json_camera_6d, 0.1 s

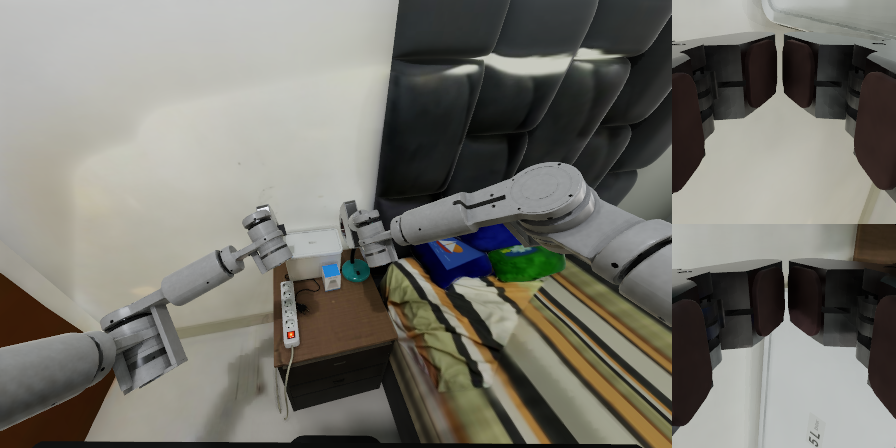R 37 24 1004, -8 9 99, 19 98 -8, 18. L -244 54 968, -14 14 98, 25 96 -10, 18. Base. Camera 850, 0 -80 -61
{"right": {"position": [0.037, 0.024, 1.004], "rotation": [0.979, -0.180, 0.098, 0.188, 0.979, -0.076], "gripper": 0.018}, "left": {"position": [-0.244, 0.054, 0.968], "rotation": [0.959, -0.231, 0.165, 0.250, 0.963, -0.100], "gripper": 0.018}, "base": [0.000, 0.000, 0.000]}

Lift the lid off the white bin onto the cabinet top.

{"right": {"position": [0.034, 0.026, 1.015], "rotation": [0.982, -0.161, 0.103, 0.171, 0.981, -0.089], "gripper": 0.018}, "left": {"position": [-0.254, 0.051, 0.979], "rotation": [0.976, -0.136, 0.172, 0.156, 0.982, -0.111], "gripper": 0.018}, "base": [0.000, 0.000, 0.000]}
